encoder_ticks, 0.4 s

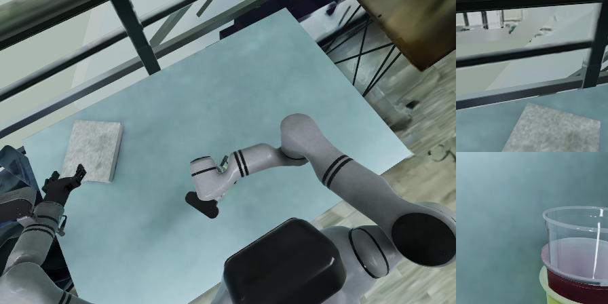R joints 76 115 -135 -68 -125 -95 138, 306 -56 33, 10 -19 -98, 89 46 0, 57. L joints -24 -107 52 92 137 78 -153, 511 331 196, 77 -20 -60, -25 -97 1, 64. Camera 167 14 855, 24 -14 -96, -52 -86 0
2916,3354,513,1276,628,972,3619,57,1774,833,2637,3097,3612,2938,313,64

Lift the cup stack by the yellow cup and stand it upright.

2829,3239,596,1112,685,965,3625,53,1774,833,2637,3097,3612,2938,313,64
